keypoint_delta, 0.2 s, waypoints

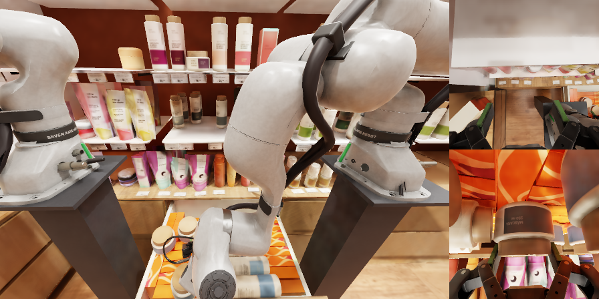R -80 590 381, -21 67 71, -96 0 -28, 76. L -700 -105 547, 0 87 49, 100 -2 4, 91. Camera 851, 1 46 89, 100 -1 0

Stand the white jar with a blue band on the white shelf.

R500485500462501489540501512 L500500500505500500496500500
